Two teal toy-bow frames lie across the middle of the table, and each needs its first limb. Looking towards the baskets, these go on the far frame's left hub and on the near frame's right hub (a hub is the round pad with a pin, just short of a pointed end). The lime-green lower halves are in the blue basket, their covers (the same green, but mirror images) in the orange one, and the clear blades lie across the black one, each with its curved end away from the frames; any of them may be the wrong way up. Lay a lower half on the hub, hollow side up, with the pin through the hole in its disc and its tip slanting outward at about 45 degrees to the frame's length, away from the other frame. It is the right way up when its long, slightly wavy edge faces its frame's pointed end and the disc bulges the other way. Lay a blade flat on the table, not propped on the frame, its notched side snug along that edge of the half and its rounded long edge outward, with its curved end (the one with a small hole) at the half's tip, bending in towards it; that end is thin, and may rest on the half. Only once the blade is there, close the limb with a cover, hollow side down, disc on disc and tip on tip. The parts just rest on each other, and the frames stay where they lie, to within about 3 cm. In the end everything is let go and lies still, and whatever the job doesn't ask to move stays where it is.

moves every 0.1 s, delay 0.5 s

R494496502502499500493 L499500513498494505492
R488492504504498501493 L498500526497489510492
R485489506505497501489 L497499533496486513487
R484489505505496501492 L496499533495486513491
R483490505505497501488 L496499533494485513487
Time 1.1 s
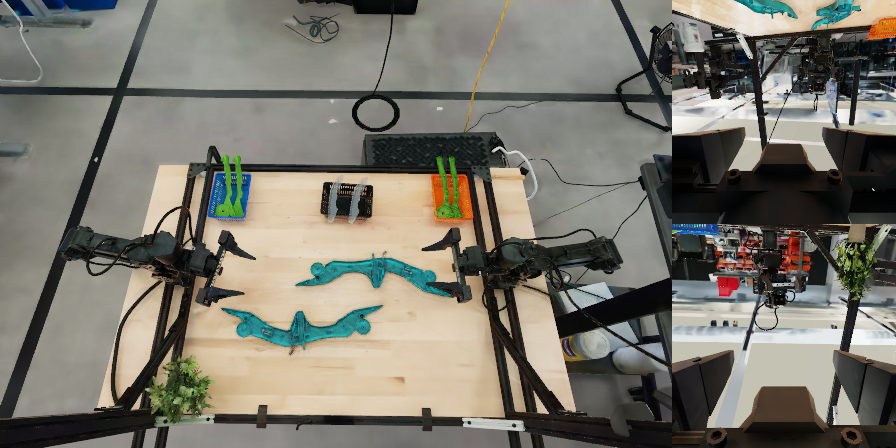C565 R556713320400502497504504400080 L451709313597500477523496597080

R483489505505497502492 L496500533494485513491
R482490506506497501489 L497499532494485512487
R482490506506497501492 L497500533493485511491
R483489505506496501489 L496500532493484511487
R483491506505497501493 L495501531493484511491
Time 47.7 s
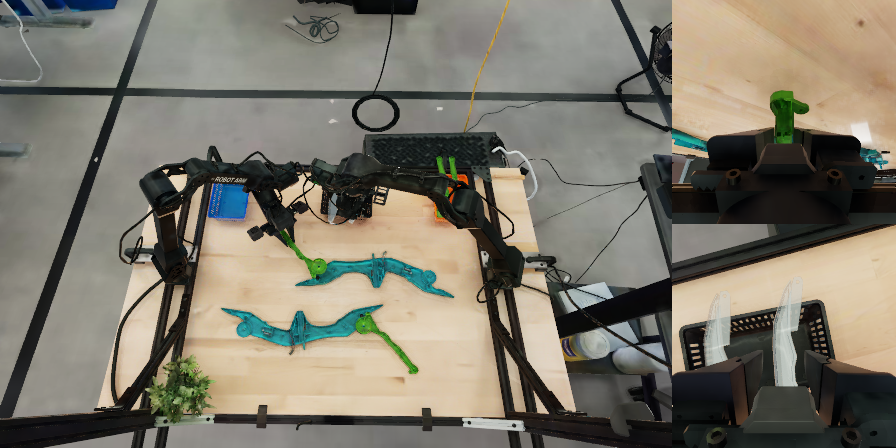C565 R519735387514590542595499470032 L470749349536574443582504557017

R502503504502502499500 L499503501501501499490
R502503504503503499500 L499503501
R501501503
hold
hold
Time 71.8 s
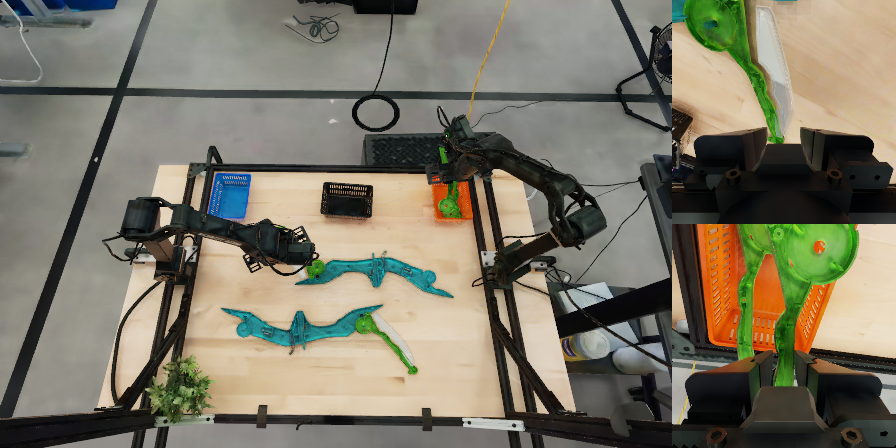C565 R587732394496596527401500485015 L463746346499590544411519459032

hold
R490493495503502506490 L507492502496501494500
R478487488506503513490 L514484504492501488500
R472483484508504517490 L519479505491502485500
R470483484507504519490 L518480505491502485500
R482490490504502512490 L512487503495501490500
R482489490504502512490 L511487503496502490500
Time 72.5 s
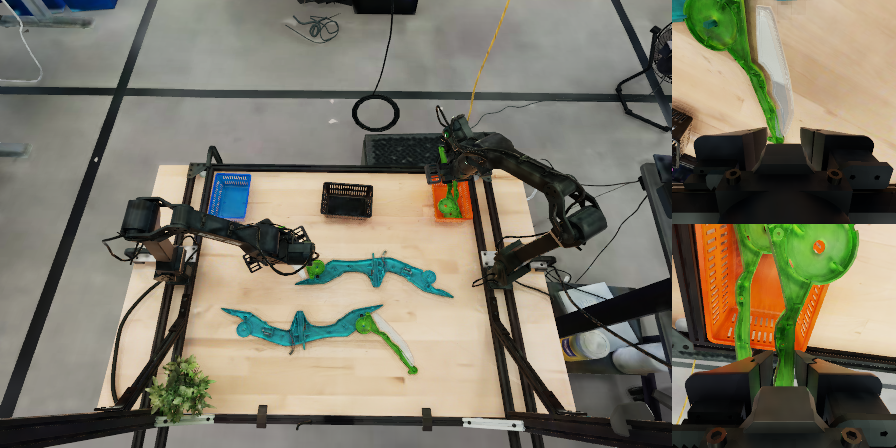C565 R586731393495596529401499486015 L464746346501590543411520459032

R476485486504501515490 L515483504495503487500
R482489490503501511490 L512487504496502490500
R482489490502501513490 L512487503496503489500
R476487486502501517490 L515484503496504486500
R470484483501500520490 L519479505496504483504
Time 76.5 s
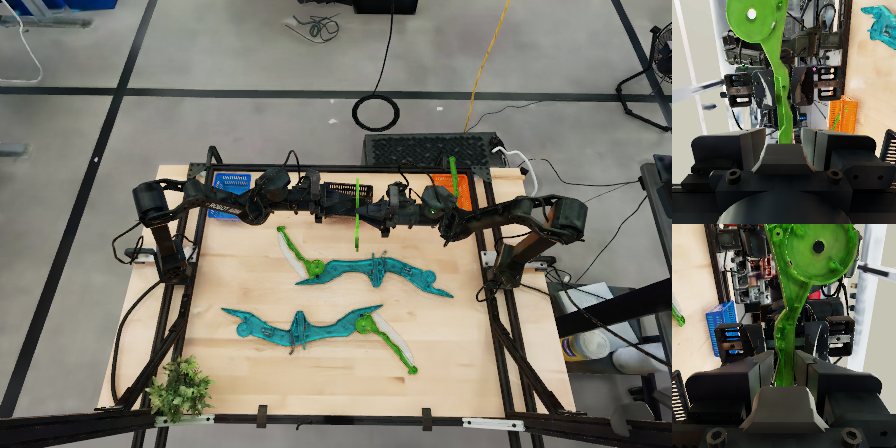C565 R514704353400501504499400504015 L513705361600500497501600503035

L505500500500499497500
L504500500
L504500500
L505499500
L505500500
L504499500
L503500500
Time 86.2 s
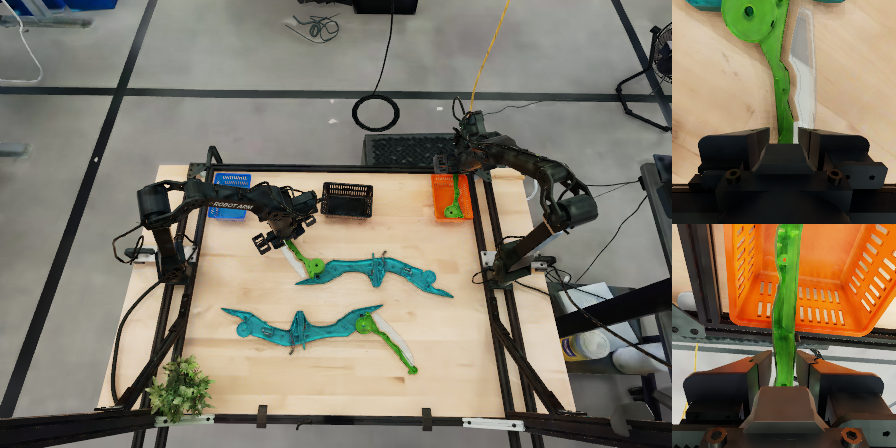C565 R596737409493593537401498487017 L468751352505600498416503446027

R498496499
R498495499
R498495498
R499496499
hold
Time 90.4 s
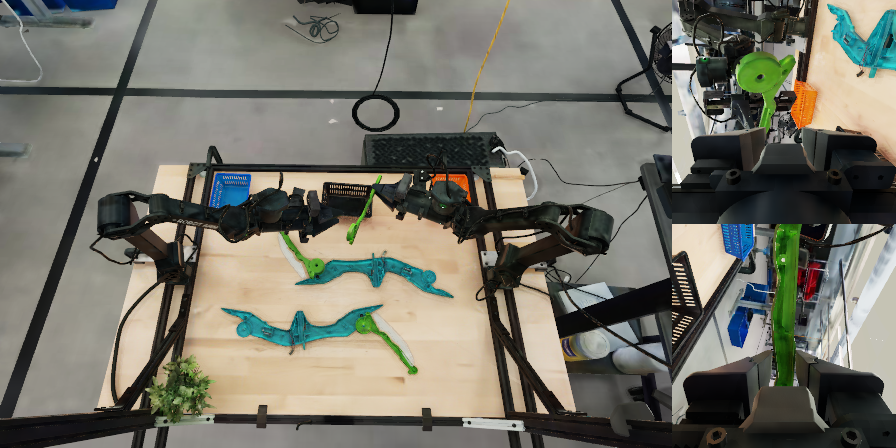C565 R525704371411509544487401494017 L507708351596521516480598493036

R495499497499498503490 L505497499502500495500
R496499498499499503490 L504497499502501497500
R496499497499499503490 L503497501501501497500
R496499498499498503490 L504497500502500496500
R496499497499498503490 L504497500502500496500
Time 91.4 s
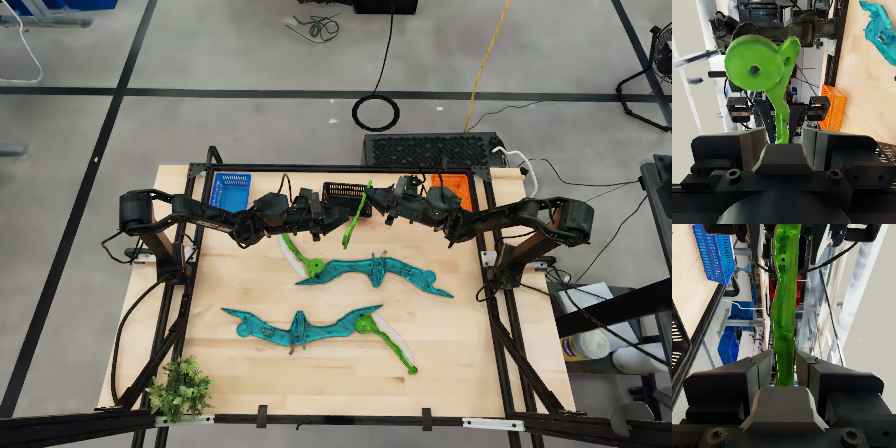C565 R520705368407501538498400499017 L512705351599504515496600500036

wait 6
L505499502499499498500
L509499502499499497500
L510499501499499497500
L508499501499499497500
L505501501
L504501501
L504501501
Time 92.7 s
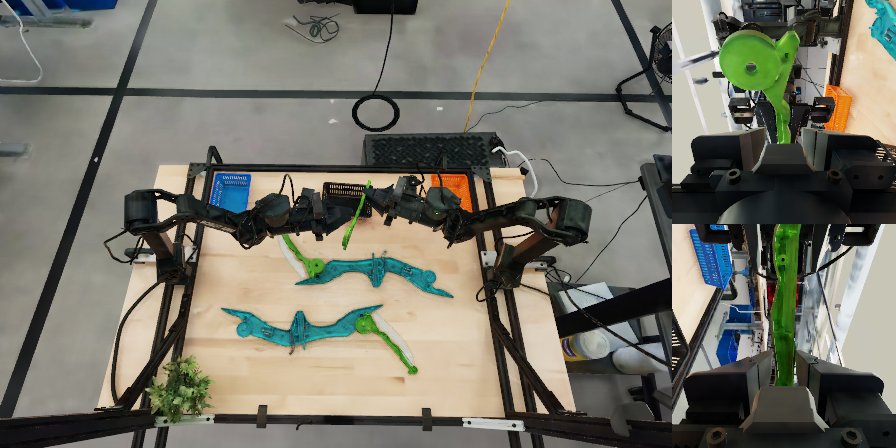C565 R520705367407500537499400499017 L514705352599501516499600500036

L505500501
L505500501
L504501501
L503501500
L501501500500500500465
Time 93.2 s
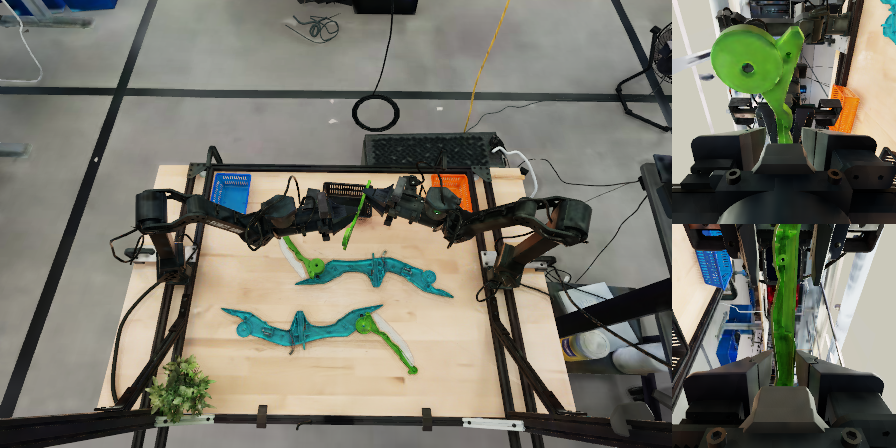C565 R520705367407500537499400499017 L517705352599499516501600500036

L500500500500500500465
L500500500500500500476
L500499500500500500486
L500500500500500500485
L500500500500500500486
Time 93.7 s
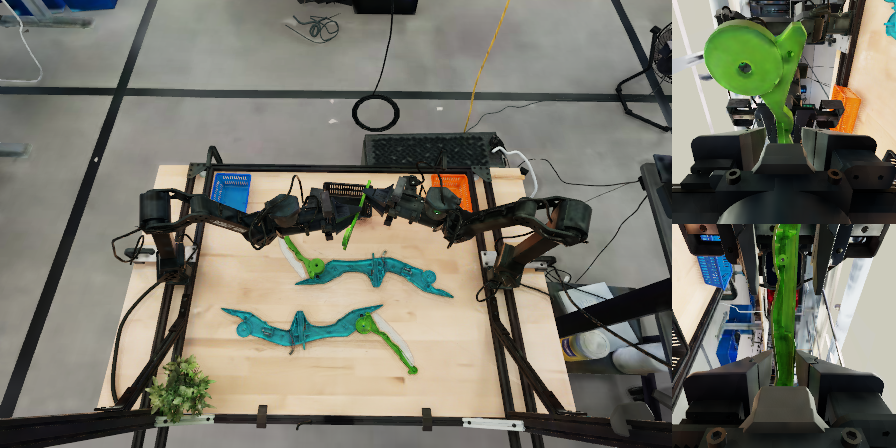C565 R520705367407500537499400499017 L519705353599499516501600500024

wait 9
R500500499500500500518
R500500500500500500518
R500500500500500500515
hold
hold
hold
hold
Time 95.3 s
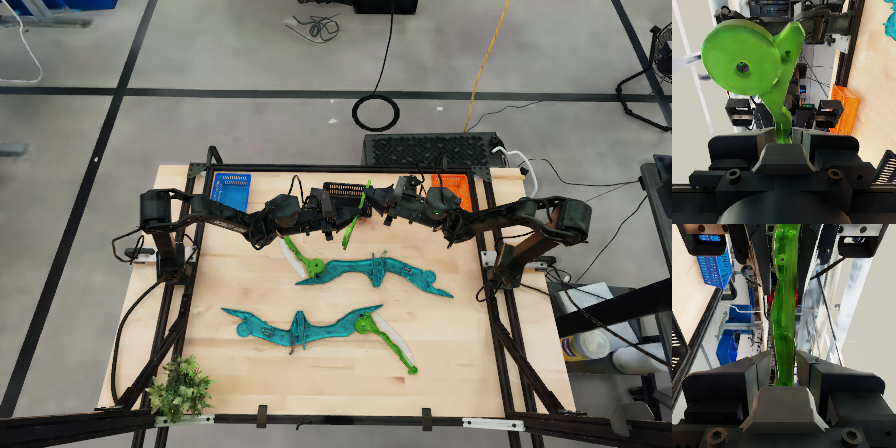C565 R520704367407500537499400499032 L519705353599499517501600500015

L489500499503502502490
L478501497506504504490
R512501494501500499500 L480501494508505505490
R525501489 L487501490509505505490
R522502488507498493500 L491500487509506505490
R512500489513497489500 L490502487509506505490
R504500490516496487500 L490501488509506505490
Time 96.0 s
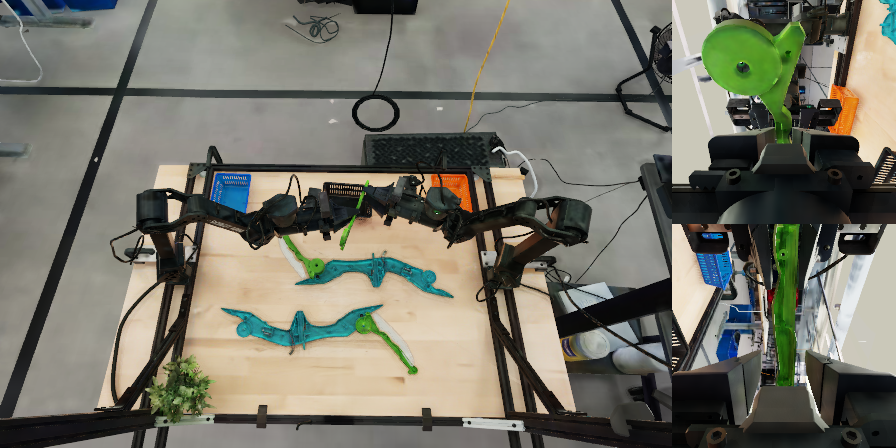C565 R520704367407500537499400499033 L514705352599501514498600503015

R500500490516495488500 L490501488509506505490
R498499492516495488500 L490501488509507504490
R498499492516494488500 L490501488509507504490
R498499492516494488500 L491502487508507504490
R498499491517494489500 L491501488508507504490
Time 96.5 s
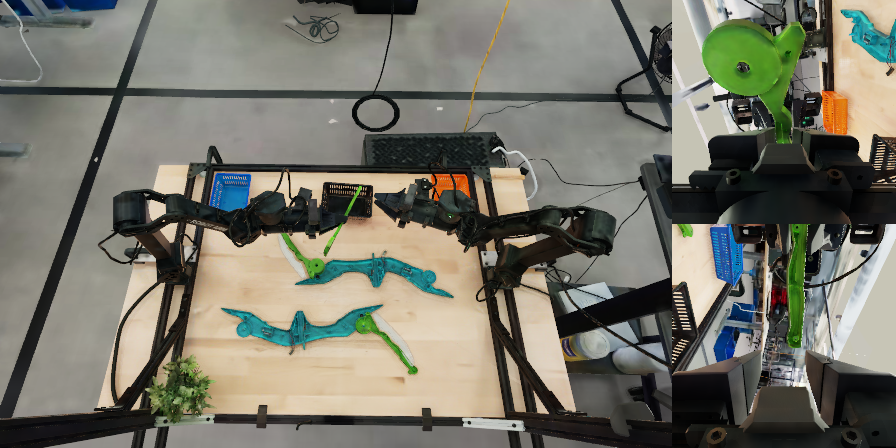C565 R527705362406508534485403482033 L508706346600509504490597520015

R498499492517493489500 L492501488509507503490
R499500492516493489500 L493502488509507503490
R499500492516492489500 L494503488508507503490
R498500491516492490500 L494503488508508504490
R498499491516491490500 L496503488509508503490
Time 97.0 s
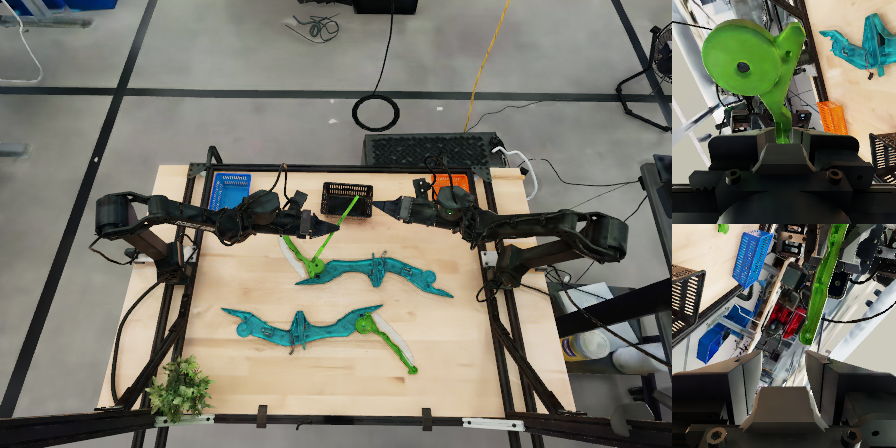C565 R527705358406518528471415457033 L504706341599516494487593533015

R498499492516491490500 L497502488509508502490
R499499495510495494500 L498503488508508502490
R500500498503498498500 L498503488508508502490
R499499496506496497500 L500504488508508502490
R498499493513492493500 L501504488508508502490
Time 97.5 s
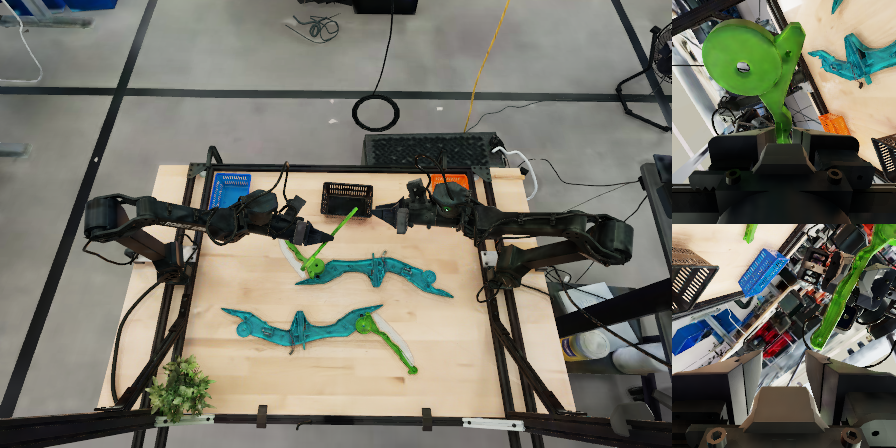C565 R526705354407529521465436431033 L500708335596523484488587548015

R498500491516489491500 L502504488508509501490
R499499492516489491500 L503505488508509501490
R499500492515489492500 L504506488508509501490
R498500491515489492500 L505505488508509501490
R498500492515488492500 L505506488507509501490
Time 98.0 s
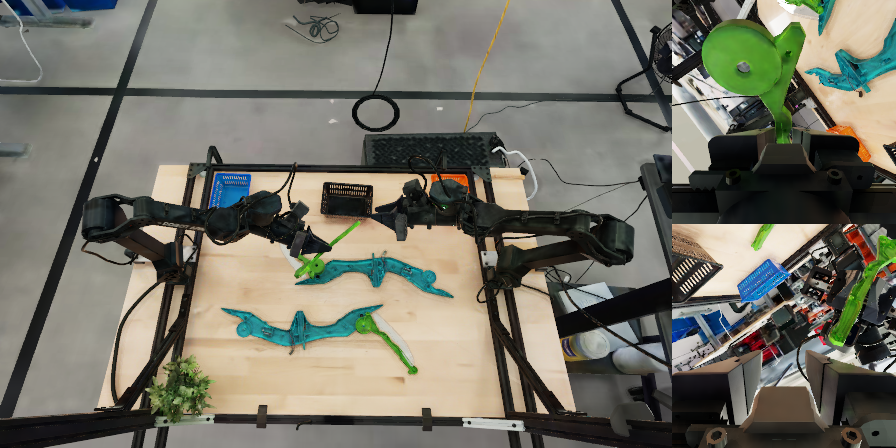C565 R525705351408535517467452418033 L500709329592529474493579561015

R498501492515488492500 L506506488507509501490
R498500492515487493500 L507507488507510500490
R499500491515487494500 L507506488507510499490
R499501491515487494500 L507507488506509500490
R498500491515486494500 L508506489506508500490
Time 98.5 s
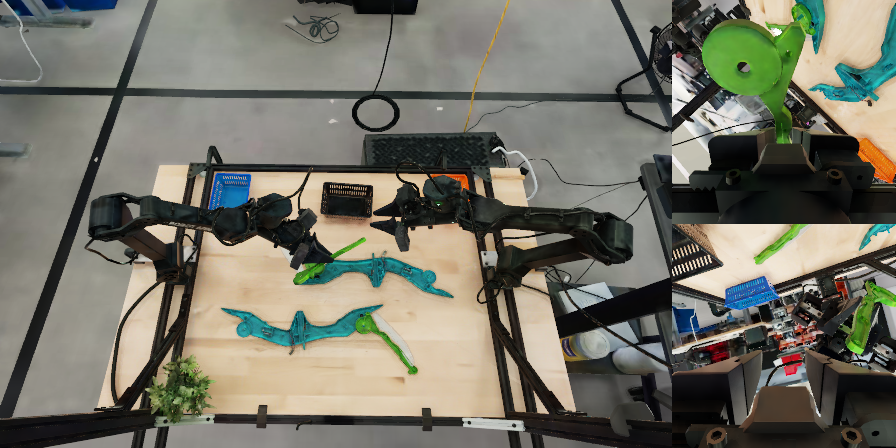C565 R525705347411545509480480404033 L501712323587534464502570571015

R498500491514486494500 L508506489506508500490
R499501491514486494500 L508507489505508499490
R499501491514485494500 L507506490504507499490
R498501492513485495500 L506505491503505499490
R498502492513484495500 L506503493502504499490
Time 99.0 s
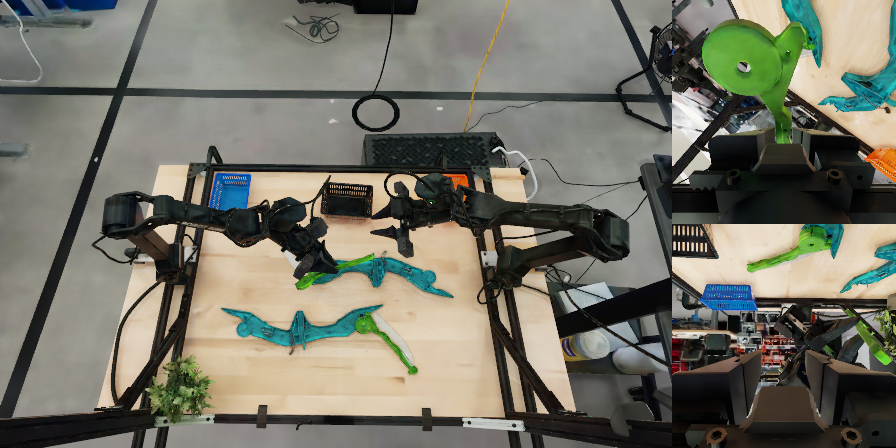C565 R524705343416554501503506400033 L505716317580539454514562577015

R498502492513484496500 L507504494502503500490
R499501491513484496500 L507503494
R499501491512484497500 L506503494
R498501491512483497500 L504502497
R498502492512483497500 L502500500
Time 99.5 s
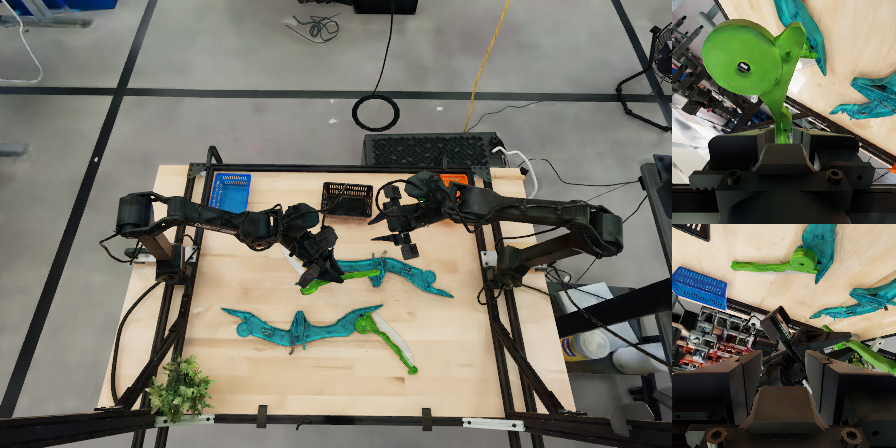C565 R523705339422562493530527408033 L508719312575541448523557579015

R498502492512483497500
R499502491511482497500
R499501491511482498500
R499502491511482499500
R498502492510482499500
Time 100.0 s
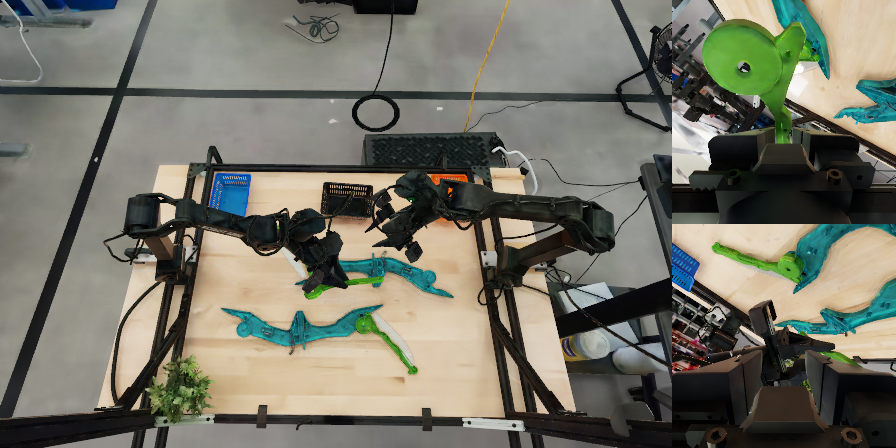C565 R523706335430570484558543431033 L510721311574542448525556579015

R498502492510482499500
R499501491509481499500
R499503490509481499500
R499502491508481500500
R498503491509481500500
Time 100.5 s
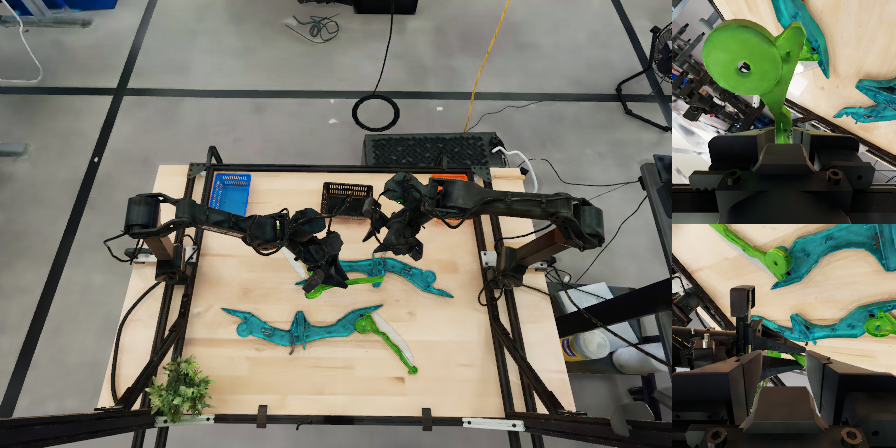C565 R522707331438575477576550458033 L510721311574542448524556579015

R498502492508481501500
R498502491507480501500
R499503491507480501500
R499503491507480501500
R499503491506480502500
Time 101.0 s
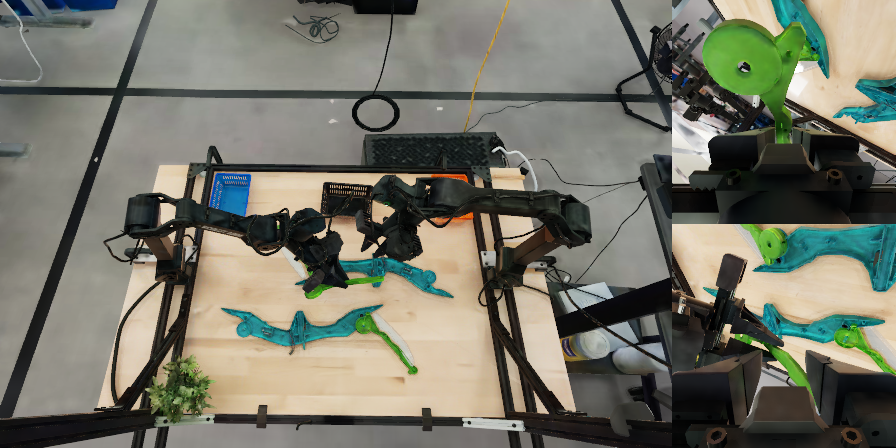C565 R521708327448580470585553492033 L510721311574542448524556579015

R498502491506480502500
R499503491505480502500
R499503491505480502500
R499503491504480503500 L502500498
R499503492504480503500 L504502496500501500490
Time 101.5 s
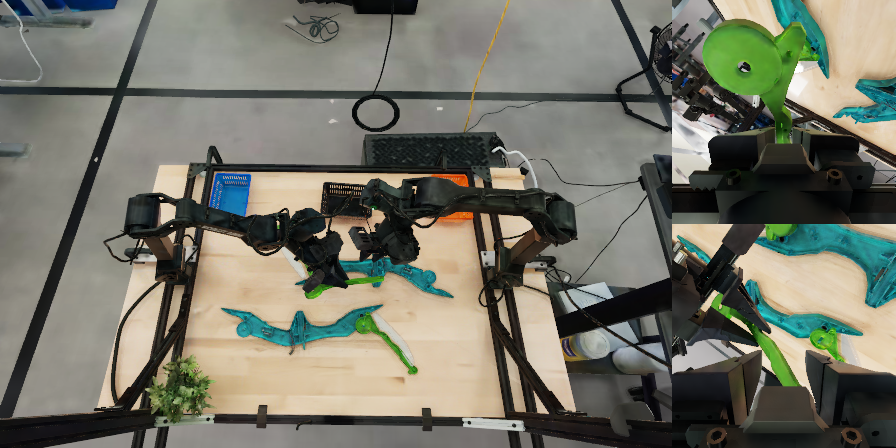C565 R521710322458583462580553527033 L510721311574542448524556579015

R498503491503479503500 L505502496
R498503491503480504500 L505502497
R500502494502488503500 L503502498
R500501495501490502500 L502502499
R499501495501489502500 L502502499
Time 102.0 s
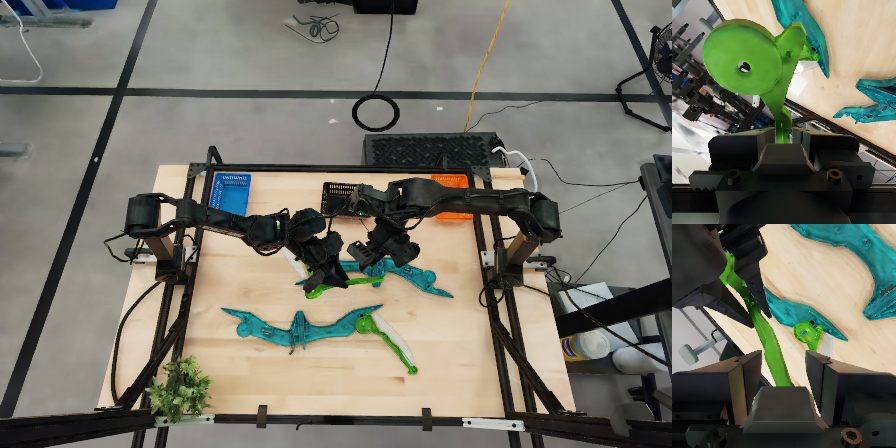C565 R520711318469584456563553556033 L511721310574542447525556579015

R499502495501487502500 L502501498
R499500496501492502500
R499500497500493502500 L501501499
R499501496500491502500 L502502498
R500502495501489502500 L502501498
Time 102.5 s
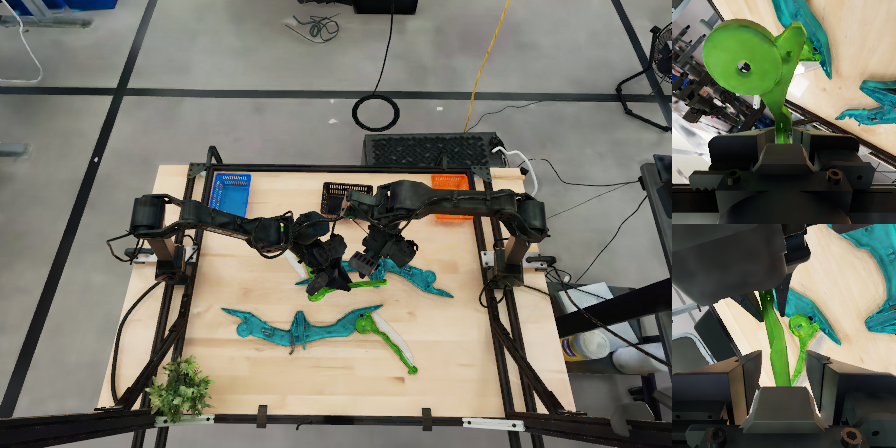C565 R520713315478584451543554573033 L512722309574542447525556579015

R500501497501493502500
hold
hold
hold
hold
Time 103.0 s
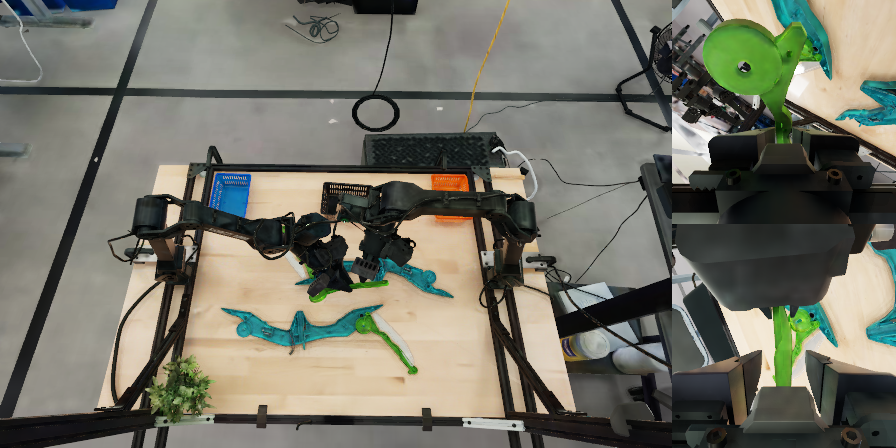C565 R519713313482584448530555578033 L513722308574542447525556579015

R499504497500500499507
R497508494500501499507
R497509494
R498507495500501499500
R499504497
R499504498
R499504498
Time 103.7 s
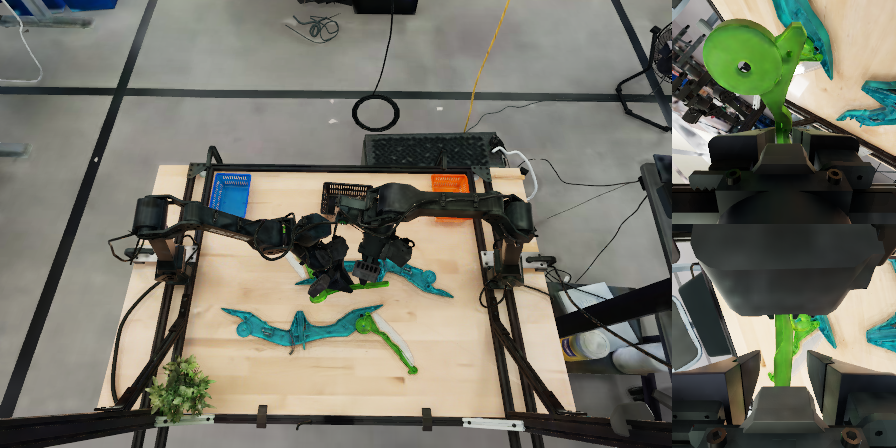C565 R519714312483584448529555579039 L513722308574542447525556579015

R499503499
hold
hold
hold
hold
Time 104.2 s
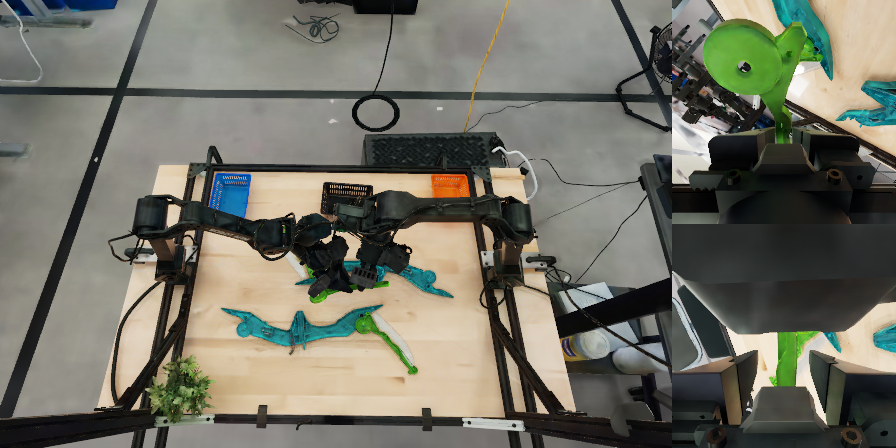C565 R518717310483584448529554579040 L513722308574542447525556579015

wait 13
R502499500501503504500
R503498500502507508500
R502499499502506507500
R501501499501503503500
R499503498
R500503498500500499460
R499500499500499501460
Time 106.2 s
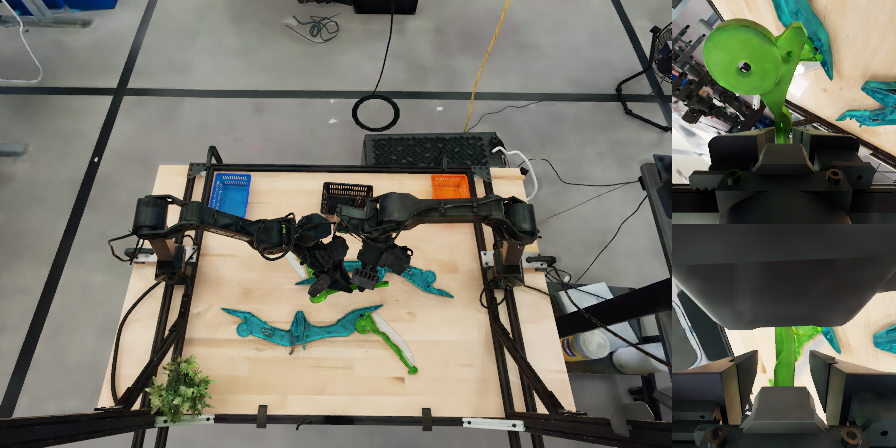C565 R519717310477584450530555578040 L513722308574542447525556579015

R500500500500500500472
R500500501500500500483
R500499500500500501483
R500500500500500500483
hold
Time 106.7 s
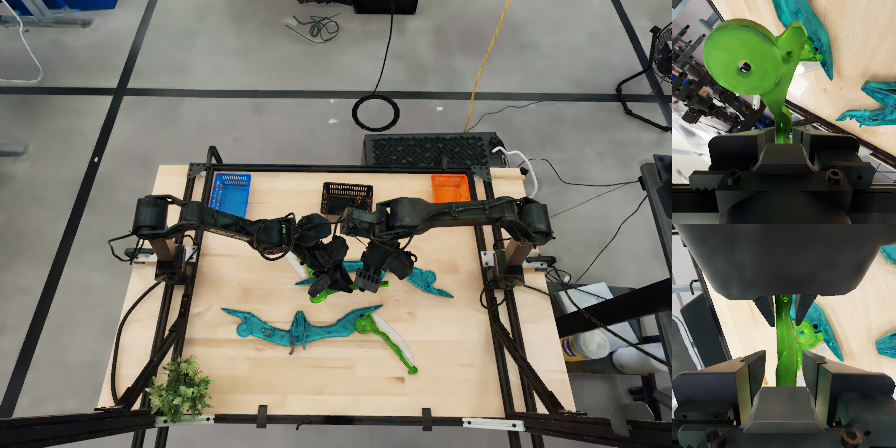C565 R519718309474584452531554578017 L513722308573542447525556579015

hold
hold
hold
L500501500500500500518
L500501500500500500518
L500500500500500500515
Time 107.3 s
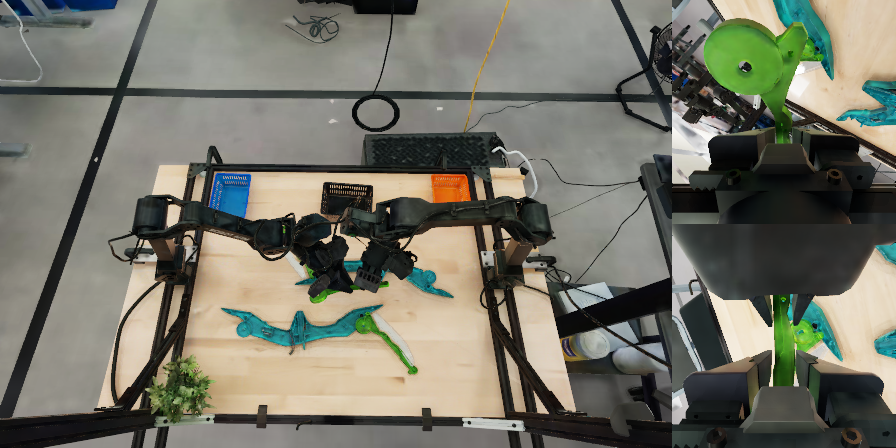C565 R519718309474584452531554578017 L513722308574542447525556579015

hold
hold
hold
hold
hold
hold
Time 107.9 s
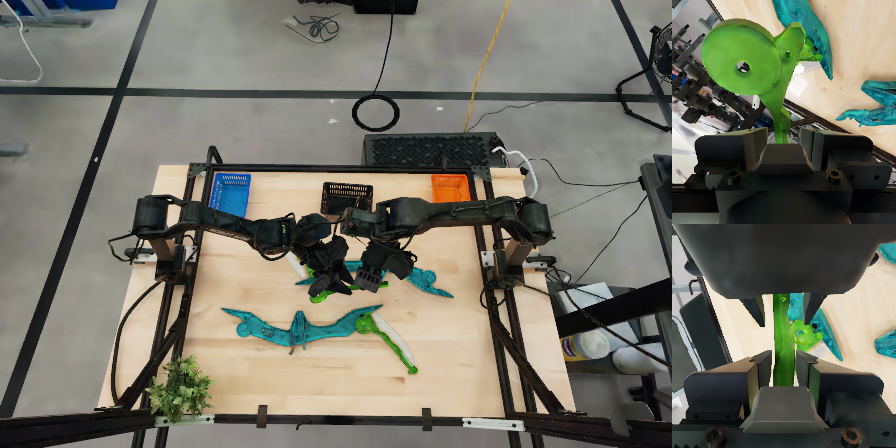C565 R519718309473584452531554578017 L513722308574542447525556579031

R508504492502502497490 L489495507
R516508484504504494490 L479490514
R516509479508506490490 L474489513
R512507481511508488490 L475489508
R510506481514510488490 L475490504
R511508480515511489490 L474491504
R510507479516511492490 L474491502
R510507479517510494490 L474492502
R510510480518511497490 L474492502
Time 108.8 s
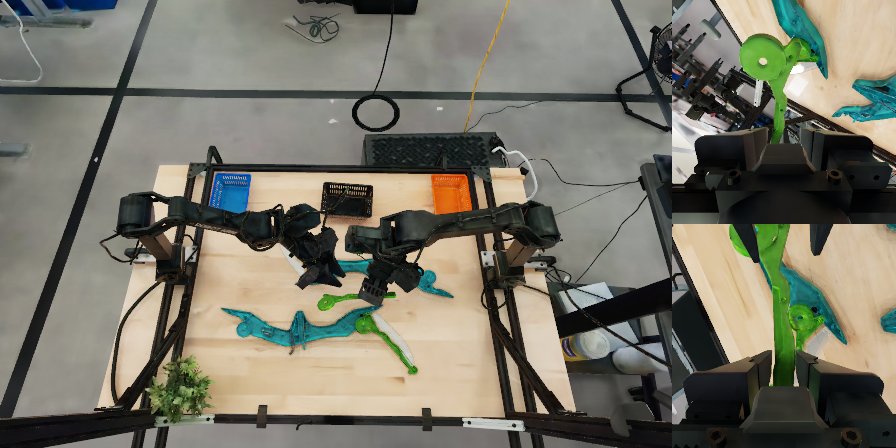C565 R525721301482592466544539581017 L503717313574542447525556579031

R510511479518511499490 L474493502
R510513479518510503490 L475495502
R510513479518510505490 L476497501501500501500
R510515478516509508490 L478498501
R510516478515509510490 L479499501
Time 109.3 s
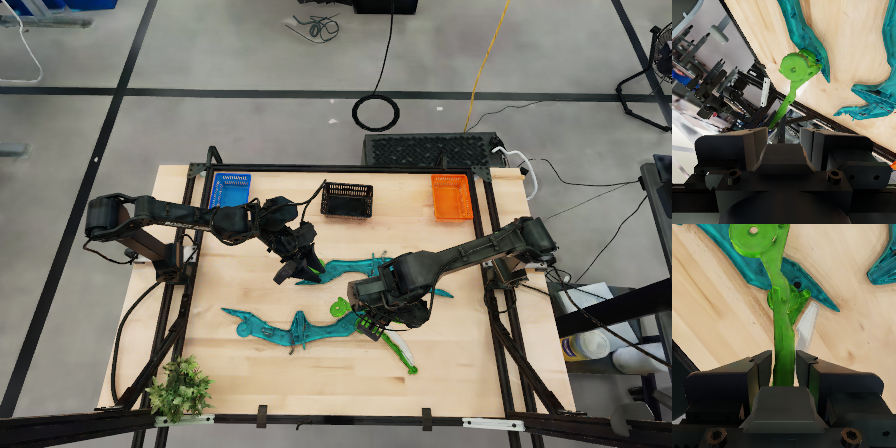C565 R530724292489599494560512579017 L492713314574542447525556579031

R510518479515508513490 L482500502
R509518478514506515490 L483500501
R508518480511504515490 L485501500
R507517483508504514490 L486500501
R504511491505502508490 L492500501
